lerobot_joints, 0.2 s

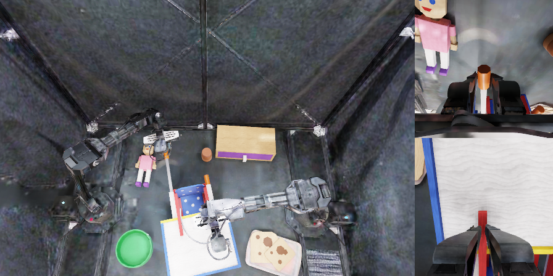R joints 9 16 -14 3 88 -95, -75 -36 182, -6 -2 -100, -23 97 -1, 2. L joints 50 14 4 -20 86 130, 228 174 133, -41 -11 -90, 23 -97 1, 19. Camera -231 -23 1260, 43 1 -90, 2 -100 0
{"right_j1.pos": 9.4, "right_j2.pos": 16.4, "right_j3.pos": -14.1, "right_j4.pos": 3.1, "right_j5.pos": 87.6, "right_j6.pos": -94.5, "right_grip.pos": 3, "left_j1.pos": 50.4, "left_j2.pos": 13.7, "left_j3.pos": 3.7, "left_j4.pos": -20.2, "left_j5.pos": 86.5, "left_j6.pos": 129.6, "left_grip.pos": 29}

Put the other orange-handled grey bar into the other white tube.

{"right_j1.pos": 9.4, "right_j2.pos": 17.3, "right_j3.pos": -14.1, "right_j4.pos": 2.9, "right_j5.pos": 87.8, "right_j6.pos": -94.5, "right_grip.pos": 4, "left_j1.pos": 49.5, "left_j2.pos": 13.1, "left_j3.pos": 4.7, "left_j4.pos": -20.6, "left_j5.pos": 85.9, "left_j6.pos": 129.0, "left_grip.pos": 0}
